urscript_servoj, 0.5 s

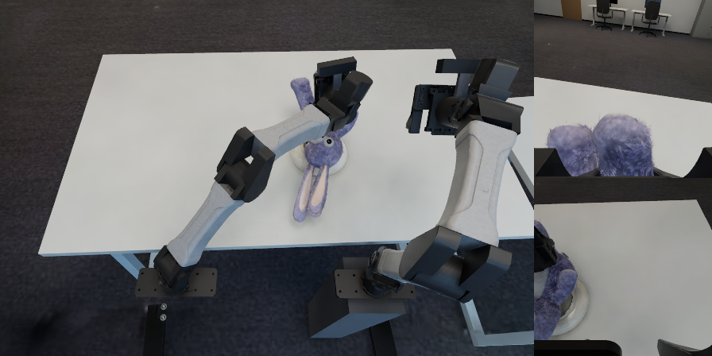R joints -23 72 81 -53 -17 -16, 302 -341 270, 75 -1 -67, -1 -100 0, 74. L joints -49 143 129 -12 -54 -27, 518 -143 167, 96 13 -25, 17 -98 11, 42. Camera -184 33 846, 51 -1 -86, 1 -100 1
servoj([-0.4081, 1.2529, 1.4077, -0.9236, -0.2898, -0.2771]) # right
rq_move(0) # right
servoj([-0.8481, 2.4881, 2.2599, -0.2048, -0.9383, -0.4668]) # left
rq_move(110) # left

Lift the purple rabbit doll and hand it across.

servoj([-0.8214, 2.3413, 2.1820, -0.2407, -0.8063, -0.6164]) # left
rq_move(255) # left
